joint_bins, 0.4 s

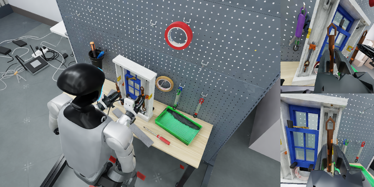R joints -13 -10 36 -16 -10 1 -45, 299 -62 258, 98 -4 21, -7 -99 13, 14. L joints -6 21 -26 3 -39 -36 -9, 287 83 209, 91 -34 23, -41 -83 39, 14. Camera -223 -360 1014, 55 32 -77, 51 -86 0

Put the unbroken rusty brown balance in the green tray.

135 102 124 143 126 123 139 0 121 88 110 143 129 130 138 0
